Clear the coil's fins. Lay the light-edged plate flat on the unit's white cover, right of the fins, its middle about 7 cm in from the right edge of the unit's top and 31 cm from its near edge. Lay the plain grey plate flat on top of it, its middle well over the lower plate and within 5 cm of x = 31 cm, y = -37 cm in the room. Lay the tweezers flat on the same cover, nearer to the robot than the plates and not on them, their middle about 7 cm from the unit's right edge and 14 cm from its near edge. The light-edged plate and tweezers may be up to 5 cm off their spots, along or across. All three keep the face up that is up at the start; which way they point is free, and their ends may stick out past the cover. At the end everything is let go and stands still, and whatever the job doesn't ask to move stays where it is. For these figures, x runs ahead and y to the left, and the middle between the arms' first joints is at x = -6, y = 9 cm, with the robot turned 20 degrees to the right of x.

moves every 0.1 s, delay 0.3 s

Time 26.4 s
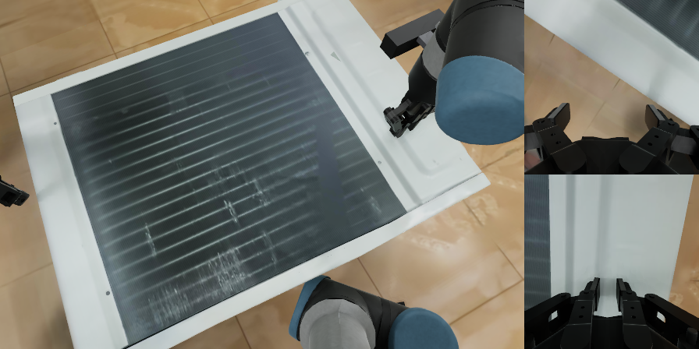C568 R560632325500600500587500550025 L399633298501600504585501448085

R500447500500500500531
R500443500500500500519
R500462501500500500507
R500485501
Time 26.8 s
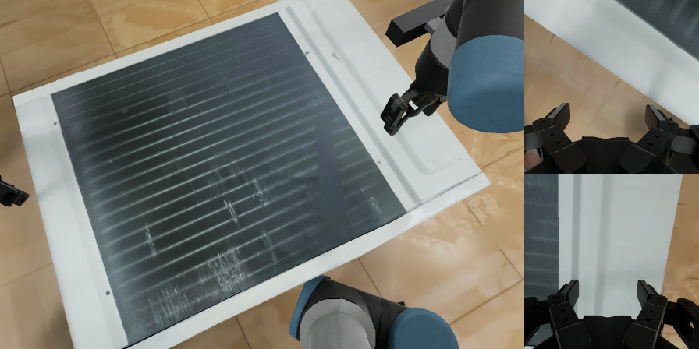C568 R560624324500600500587500550072 L399633298501600504585501448085

hold
hold
hold
hold
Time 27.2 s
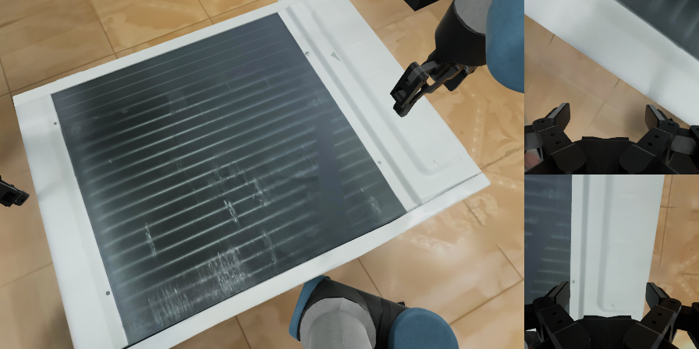C568 R560612325500600500587500550085 L399633298501600504585501448085

hold
hold
hold
hold
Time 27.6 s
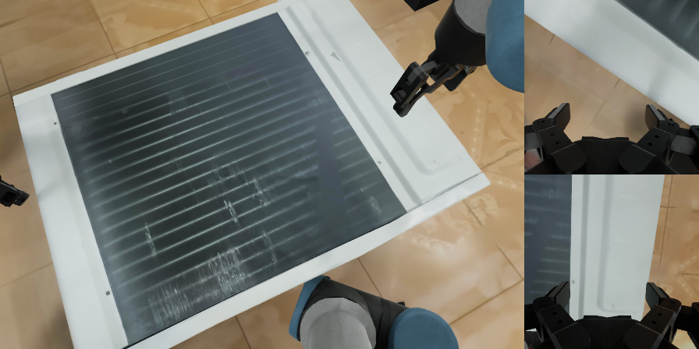C568 R560612325500600500587500550085 L399633298501600504585501448085

hold
hold
hold
hold
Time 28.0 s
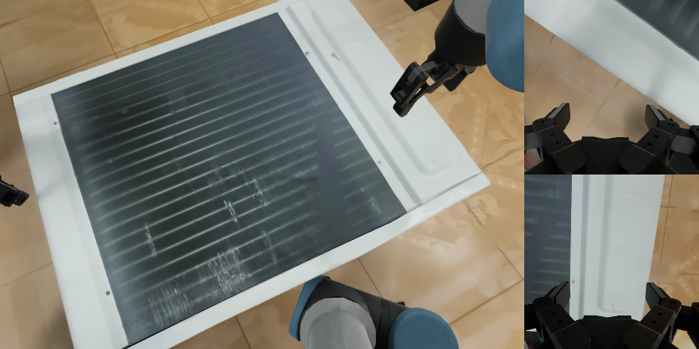C568 R560612325500600500587500550085 L399633298501600504585501448085

hold
hold
hold
hold
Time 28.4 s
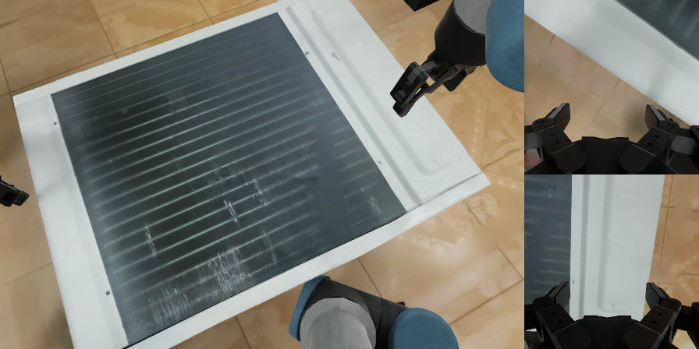C568 R560612325500600500587500550085 L399633298501600504585501448085

done
